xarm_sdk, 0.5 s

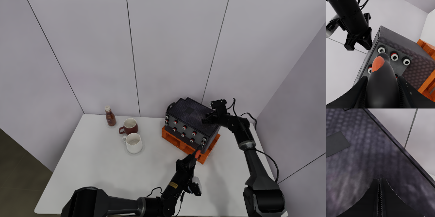R 492 -209 265, 71 30 -64, 39 -92 -1, 0. L 255 -115 238, 86 -50 -4, -25 -36 -90, 32. Camera -66 8 901, 68 2 -74, 6 -100 3
right.set_servo_cartesian([492.1, -208.7, 264.7, -179.1, -50.5, 22.1])
right.set_gripper_position(0)
left.set_servo_cartesian([255.2, -115.3, 238.1, -92.2, -26.1, -119.3])
left.set_gripper_position(275)

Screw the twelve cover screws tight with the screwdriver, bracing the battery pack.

right.set_servo_cartesian([491.3, -208.7, 256.7, -179.0, -48.9, 22.4])
left.set_servo_cartesian([274.1, -69.1, 234.6, -87.4, -42.9, -126.7])
left.set_gripper_position(0)
